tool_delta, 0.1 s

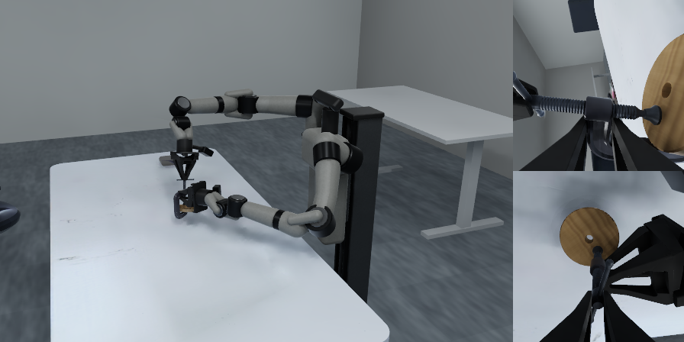R -256 659 1741, -1 96 -28, 58 -22 -78, 9. L -265 712 1709, -81 13 57, 5 99 -16, 19. Base. Camera 823, 0 34 94, 100 0 0

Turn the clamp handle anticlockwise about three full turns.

R502497493498502481538 L502500500500500500481 B500500500
